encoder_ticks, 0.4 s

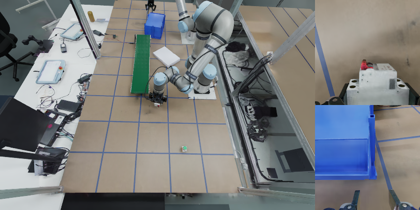R joints 32 -47 73 -73 -62 208, 511 -704 87, 7 76 -65, 99 -11 -3, 44. L joints -47 -98 -129 -43 89 -36, 400 562 57, 0 -1 -100, 98 -19 0, 77. Camera 437 1127 1035, -3 -48 -88, -100 -1 4
2410,1514,2876,1217,1340,4419,44,1512,936,575,1564,3066,1633,77

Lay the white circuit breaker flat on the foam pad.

2410,1514,2876,1217,1340,4419,44,1513,985,601,1492,3066,1634,36
